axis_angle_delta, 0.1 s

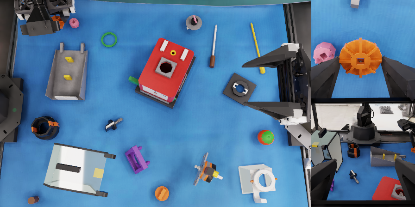R 2 -181 293, 1 100 -1, 100 -1 3, 68. L 266 298 46, -1 1 -100, -18 98 2, 47. Camera -153 3 790, 22 -1 -97, 1 -100 1

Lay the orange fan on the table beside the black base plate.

right position: 0.0 0.0 0.0; rotation: 0.92 0.40 0.00 0.1
left position: -2.0 -3.4 1.8; rotation: -0.60 -0.61 -0.52 1.7; gripper: 0.3
